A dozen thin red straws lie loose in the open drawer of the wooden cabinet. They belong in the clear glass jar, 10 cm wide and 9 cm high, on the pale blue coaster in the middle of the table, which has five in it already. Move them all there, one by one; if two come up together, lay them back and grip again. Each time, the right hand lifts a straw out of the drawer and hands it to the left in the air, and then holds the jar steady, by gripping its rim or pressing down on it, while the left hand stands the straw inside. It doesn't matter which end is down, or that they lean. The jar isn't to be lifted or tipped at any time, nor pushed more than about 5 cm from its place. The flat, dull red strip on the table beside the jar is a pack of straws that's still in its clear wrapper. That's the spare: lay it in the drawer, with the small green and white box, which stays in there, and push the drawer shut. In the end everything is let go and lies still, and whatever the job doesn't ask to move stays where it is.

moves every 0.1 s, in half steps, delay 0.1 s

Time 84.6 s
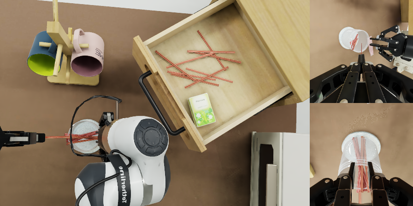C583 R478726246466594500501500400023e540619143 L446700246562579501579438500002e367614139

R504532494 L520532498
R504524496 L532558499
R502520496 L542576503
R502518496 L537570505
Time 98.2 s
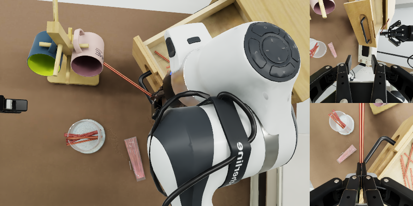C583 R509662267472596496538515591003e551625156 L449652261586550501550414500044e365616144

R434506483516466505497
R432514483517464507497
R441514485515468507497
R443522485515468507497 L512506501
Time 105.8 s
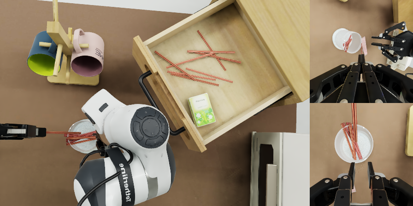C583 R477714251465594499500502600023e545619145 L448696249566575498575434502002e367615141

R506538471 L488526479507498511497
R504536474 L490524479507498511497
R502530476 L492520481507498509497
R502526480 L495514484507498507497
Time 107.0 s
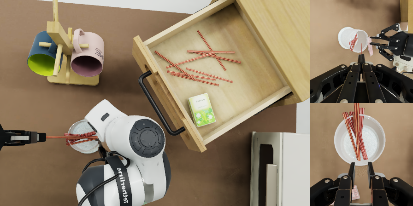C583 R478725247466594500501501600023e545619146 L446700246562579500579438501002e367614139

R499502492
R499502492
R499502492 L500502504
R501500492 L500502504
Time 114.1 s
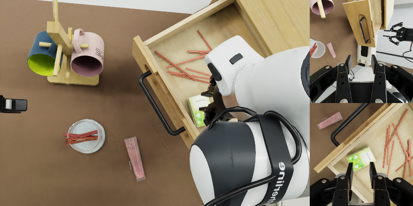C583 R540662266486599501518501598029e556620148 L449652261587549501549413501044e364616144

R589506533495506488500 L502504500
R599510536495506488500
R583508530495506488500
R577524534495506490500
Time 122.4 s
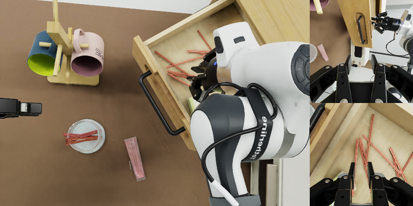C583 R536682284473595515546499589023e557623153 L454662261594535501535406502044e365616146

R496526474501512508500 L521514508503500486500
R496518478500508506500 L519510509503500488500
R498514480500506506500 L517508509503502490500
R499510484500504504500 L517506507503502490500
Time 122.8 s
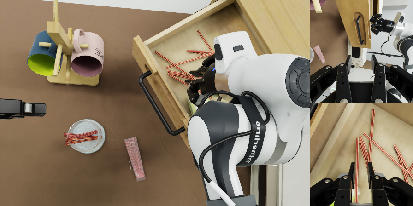C583 R536687282472594517550499586023e557621150 L456664261595530501530405502044e365617147

R497510484 L517506509503502490500
R497510486 L517508507503502490500
R495510486 L517508507505502490500
R495506486 L515506507505502492500
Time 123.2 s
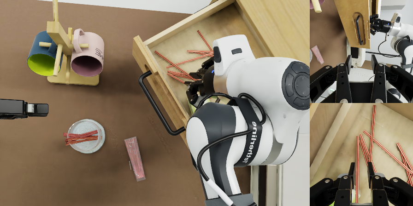C583 R537690282472594517551499586023e557621150 L457665261596527501527404502044e365617148

R495498488 L513502507504502494500
R495494488 L511500509504502494500
R495490488 L511498509504502494500
R495490488 L511496509504502494500
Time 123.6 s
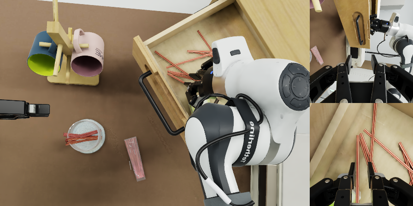C583 R537691282472594517551499586023e557621150 L457666261597526501526403502044e365617148

R495490488 L511498507504502494500
R497490490 L509498507
R499494492 L507498507
R502498496 L502496506
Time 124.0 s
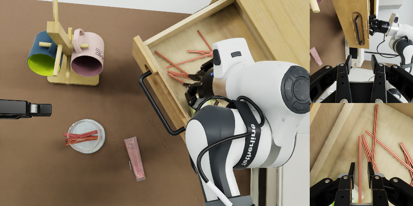C583 R536690281471594518552500585023e557620149 L458667261597524501524403501044e365618149

L500494506
L498494502
L498496500
hold
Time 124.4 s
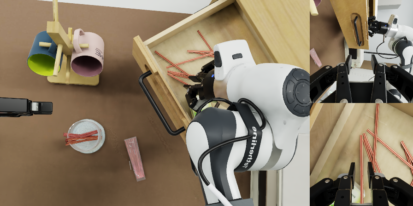C583 R536690280471594518552500585023e557620148 L459666262597524501524403500044e365618150

hold
hold
hold
hold
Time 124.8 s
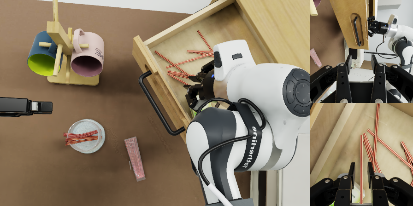C583 R536690280471594518552500586023e557620148 L459666262597523501523403500044e365618150

hold
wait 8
R498508502
R498516502
R498522502
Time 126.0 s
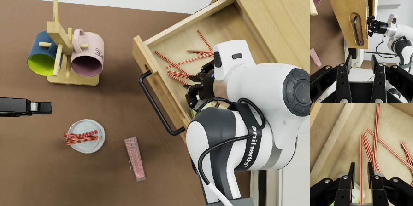C583 R536691280471594518552500586023e557620148 L459666262597523501523403500044e365618150

R498528500
R498530498
R498530494
R497522492500500500477
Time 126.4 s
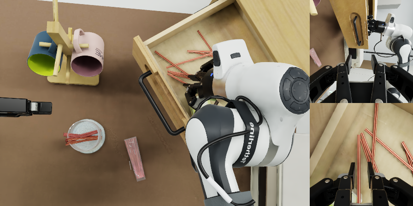C583 R536694281470594518552500586023e557621149 L459666262597523501523403500044e365618150

R497512492500500500477
R497506490500500500478
R497502490500500500494
R497504490
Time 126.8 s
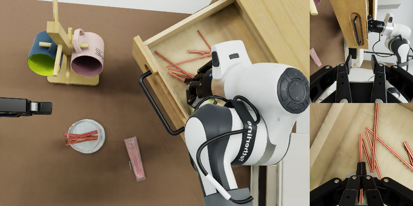C583 R536696282470594518552500585003e558621150 L459666262597523501523403500044e365618150

R497504490
R499504490
R499502490
R499502490
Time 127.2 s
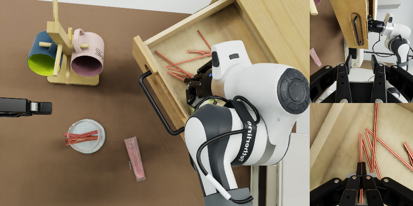C583 R536696282470593518552500585003e558621150 L459666262597523501523403500044e365618150

R499502490
R499502492
R500472494
R500442496
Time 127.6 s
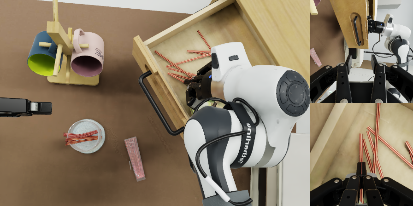C583 R536696281470594518552500585003e557620149 L459666262597523501523403500044e365618150

R500438498
R500416498498496502497
R500404500498492506497
R502404504497490508497
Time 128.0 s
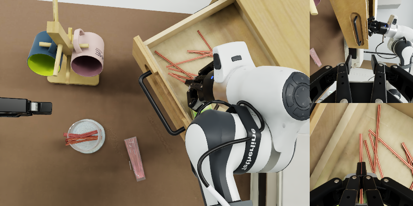C583 R536689280470594519551499586003e557619147 L459666262597523501523403500044e365618150

R502398506497486510497
R503394508497482512497
R501390512497480514497
R499418516499486512497
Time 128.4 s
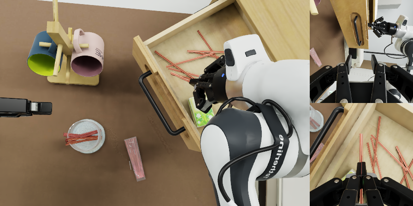C583 R536673278465592516544501590003e558619147 L459666262597523501523403500044e365618150

R487424517499486514497
R475426512499482514497
R466416507497480516497
R450420500499480516497
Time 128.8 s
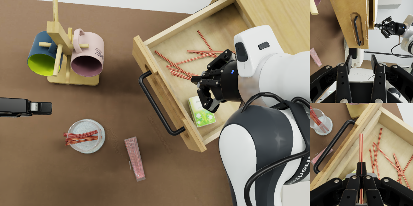C583 R533664277460590514539502592003e558620148 L459666262597523501523403500044e365618150

R435430495499480516497
R427442490499480516497
R419462484499480516497
R416474483501480518497
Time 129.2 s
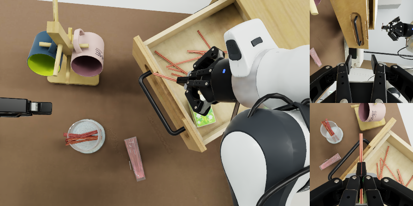C583 R523655275452587511530504595003e558621150 L459666262597523501523403500044e365618150

R414484479501480516497
R443492485501486512497
R442502483501488510497
R436508481503488512497
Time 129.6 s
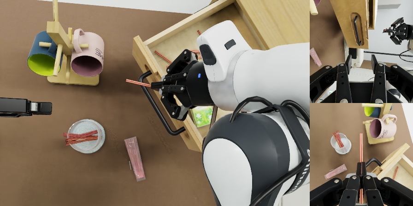C583 R509653271445583506519506598003e556621149 L459666262597523501523403500044e365618150

R424512478505486514497
R444508482505490510497
R446516482507490509497
R444524480507490511497
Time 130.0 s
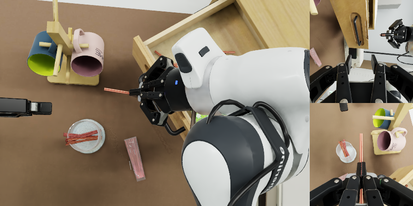C583 R499656268439579503512506599003e555620148 L459666262597523501523403500044e365618150

R434534479507488513497
R432546477507486513497 L514504501
R438548479509488513497 L524506500
R449542484509490511497 L530508502
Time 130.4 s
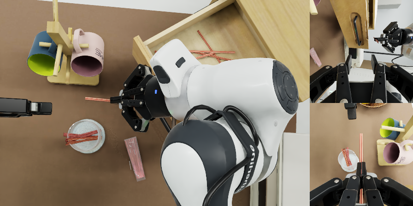C583 R490662265434575500505504600003e554619146 L459666261597523500523403500044e365618150

R467526489507494507497 L528508504
R475518492507494507497 L535512509
R480512496507496507497 L539516513
R482510497507496507497 L541516515
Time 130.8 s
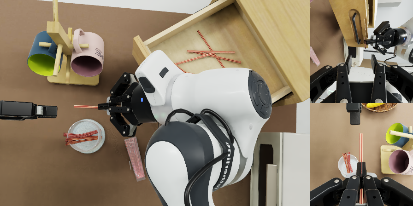C583 R483670263431572499500502600003e553618145 L462666260597523499523403500044e366618150

R482508499506496506497 L541516517
R488498501504498504497 L532512520
R492490503 L530510522
R494484506 L530508524
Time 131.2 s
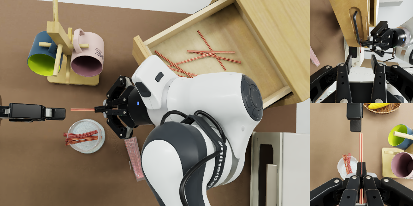C583 R482673262430571498499501600003e552618144 L465668259597524499524403500044e367618150

R494482506 L534506523
R494482506 L538506525
R494482506 L536506525
R496484506 L530504526
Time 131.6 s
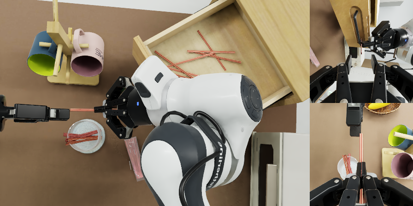C583 R482672262429571499499501600003e552618144 L467669259597525499525403500044e367618151

R498488506 L524502526
R498492506 L520500526
R500494506 L520500526500494498500
R500496506 L518500521
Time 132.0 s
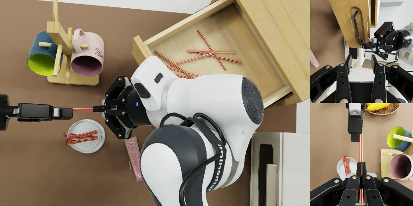C583 R481671262429571500499500600003e552617144 L469669260597525499525403500044e368619152

R500498504 L513500515
R500498504 L507500507
L500500504
L496498500
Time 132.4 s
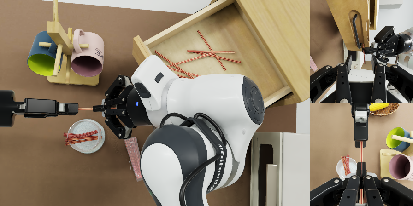C583 R481670262429571500499499600003e552617144 L471669262597524501524403501044e368620154

L496498498
L496498498
L498500496
L498500496
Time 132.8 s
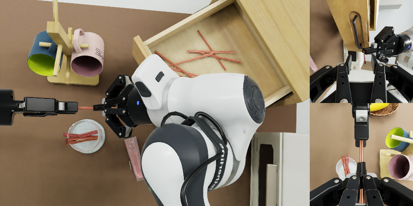C583 R481671263429570500499499600003e552618144 L471669262597524501524403501044e368620154

L500500494
L500500496
L498500496
L498500496
L498500496
L498500496
L498500496
L498500496
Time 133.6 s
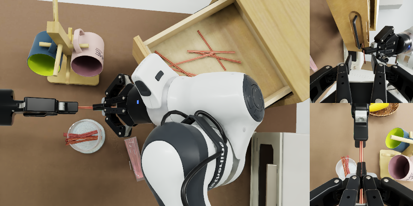C583 R481671263429570500499500600003e552618145 L471669262597524501524403501044e368620154

L498500496
L498500496
L498500496
L498500496
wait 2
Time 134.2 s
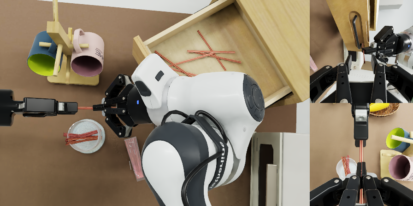C583 R481671262429570499499500600003e552618145 L471669262597524501524403501044e368620153

hold
hold
hold
L506496502500502504477
L510492503499504510477
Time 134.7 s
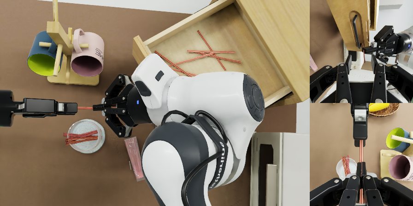C583 R481671262429570499499500600003e552618145 L471669262597524501524403501044e368620153

L510492503501504510460
L509492507500504506471
L507496507502502504479
L505500510500502504491
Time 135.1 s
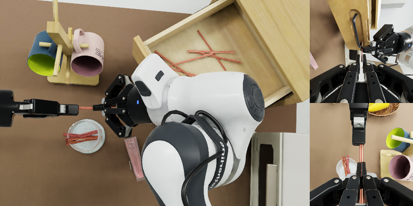C583 R481671262429570499499500600003e552618145 L471668261596527500527404501005e369620153

L505502508
L505502508
L505502510
L505502510
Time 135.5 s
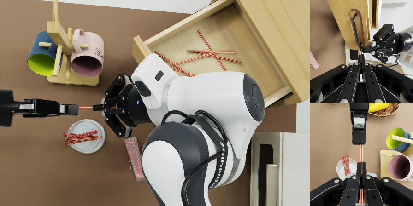C583 R481670262429570499499500600003e553618145 L471667261596528499528404501002e369620153

L505504508
L503504508
L500504506
R496502498500500500520 L500504506
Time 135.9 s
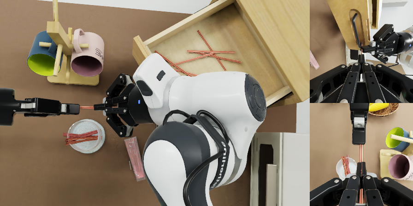C583 R482670263429570500499500600003e553618145 L472667262596529499529404501002e369620154

R494502496500500500520 L498504506
R494502496500500500520 L498504504
R496502498500500500508
L502496496
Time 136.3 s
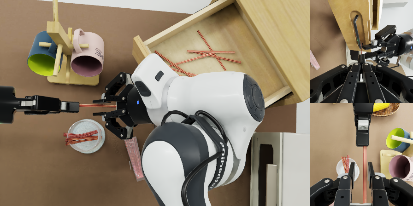C583 R481670262429570499498500600023e553618145 L472669263596529499529404501002e369620155

R504502502 L502494494
R504502502 L502494494
R504502502 L502494494
R504502502 L500496494
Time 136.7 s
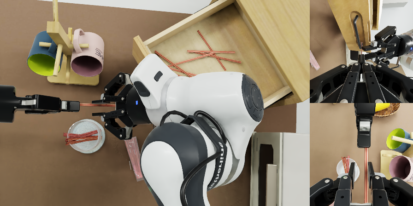C583 R481670262429570499498500600023e552618145 L472668263596528499528404501002e369621155

R504502502 L500496494
R504502502 L498498494
R502516498500500496500 L473504492501500508497
R499528492500500494500 L451512492501500518497
R497550486501500488500 L425528486500498528498
R495566482503500484500 L408540481499498534497
R493564483503500484500 L416538479498498530498
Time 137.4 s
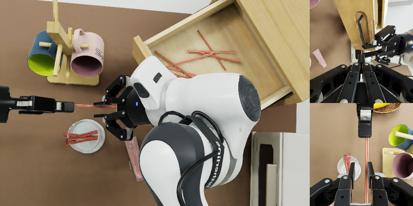C583 R481676261431573498498501600023e552618144 L466671263592539499539408499002e368619153

R490572479505502482500 L425546470496498530497
R492578477504502480500 L435556461496498530498
R492584473506502477500 L440562457496498530498
R491588469504502476500 L446568456496496530497
